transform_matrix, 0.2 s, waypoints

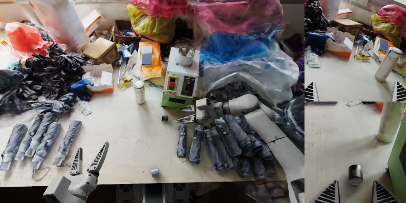R 541 -139 82, 13 76 -64, 98 -18 -1, 54. L 355 251 205, 93 -2 -36, 12 -93 34, 119. Camera 242 16 798, 48 -2 -88, -2 -100 1
right matrix: 0.120 0.984 0.134 0.541 0.630 -0.180 0.755 -0.139 0.767 -0.006 -0.641 0.082; gripper: 0.054
left matrix: 0.347 0.115 0.931 0.355 0.358 -0.933 -0.018 0.251 0.867 0.340 -0.365 0.205; gripper: 0.119

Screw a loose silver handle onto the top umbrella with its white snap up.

right matrix: 0.118 0.983 0.137 0.543 0.629 -0.181 0.756 -0.134 0.768 -0.003 -0.640 0.079; gripper: 0.053
